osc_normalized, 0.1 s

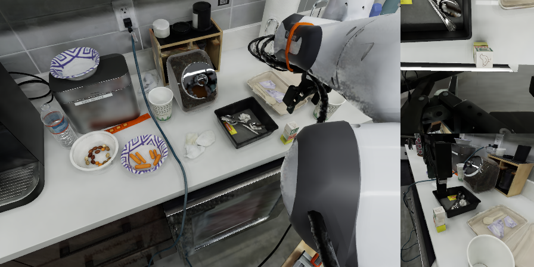R 340 -474 178, 0 0 -100, -34 -94 0, 87. Camera 165 112 759, 43 -41 -80, -68 -73 0

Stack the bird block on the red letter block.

[-0.001, -0.005, -0.007, -0.001, 0.005, 0.001, -1.00]
